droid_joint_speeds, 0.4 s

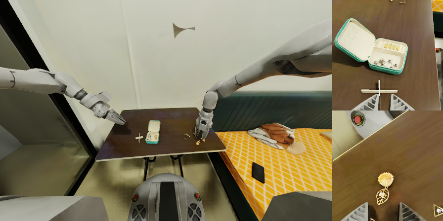R joints 51 -29 -158 -87 15 26 41, 367 -247 43, 0 0 -100, 50 87 0, 32. L joints -66 70 157 -85 -57 -2 -65, 363 293 193, 11 -60 -79, -98 -17 0, 10. Base. Camera -120 22 580, 85 -2 -52, -2 -100 1

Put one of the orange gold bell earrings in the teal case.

[0.04, -0.09, 0.08, -0.37, -0.18, -0.26, -0.02, 0.73, 0.00, 0.00, 0.00, 0.00, 0.00, 0.00, 0.00, 0.91, 0.000, 0.000, 0.000]
